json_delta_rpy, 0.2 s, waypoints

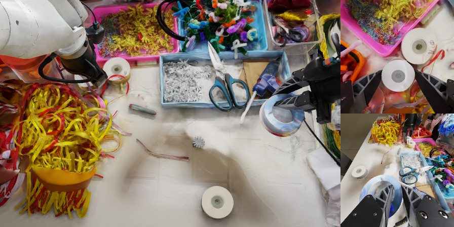R 404 -233 143, 0 67 -74, 100 0 0, 16. L 501 204 23, 5 -5 -100, -64 -77 0, 68. Camera 93 -20 812, 37 2 -93, 5 -100 0

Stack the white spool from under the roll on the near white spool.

{"right": {"position": {"x": 0.2, "y": 0.0, "z": 0.0}, "rotation": {"roll": -0.1, "pitch": 0.0, "yaw": 0.0}, "grip": 0.00}, "left": {"position": {"x": -0.2, "y": 0.0, "z": 27.7}, "rotation": {"roll": 0.1, "pitch": 0.2, "yaw": -0.1}, "grip": 0.68}}
